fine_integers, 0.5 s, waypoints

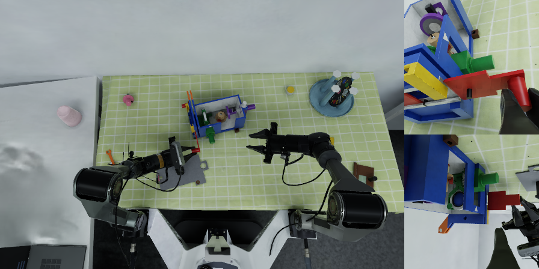R 262 -128 149, 23 83 -51, -97 24 -3, 33. L 252 90 75, 37 -79 -48, -91 -21 -36, 16. Camera -4 -1 999, 33 5 -94, 0 -100 -6
26235,-12780,14859,-13675,17208,7416,3283,25245,9006,7533,17356,-17074,13555,1646

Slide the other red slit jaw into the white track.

26222,-12753,14856,-13678,17186,7411,3307,25750,9015,7782,17472,-17098,13636,168
